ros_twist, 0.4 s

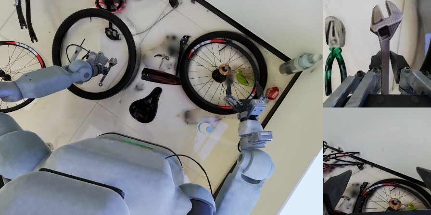R 417 -328 522, 93 25 -28, 26 -97 0, 101. L 401 307 88, 30 -7 -95, -24 -97 0, 15. Camera 209 -73 1204, 5 1 -100, 27 -96 1

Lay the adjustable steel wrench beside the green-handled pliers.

right_twist: {linear: {x: 0.000, y: 0.000, z: 0.000}, angular: {x: 0.00, y: 0.00, z: 0.00}}
right_gripper: {position: 0.101}
left_twist: {linear: {x: 0.014, y: 0.026, z: -0.033}, angular: {x: 0.00, y: 0.00, z: 0.00}}
left_gripper: {position: 0.000}
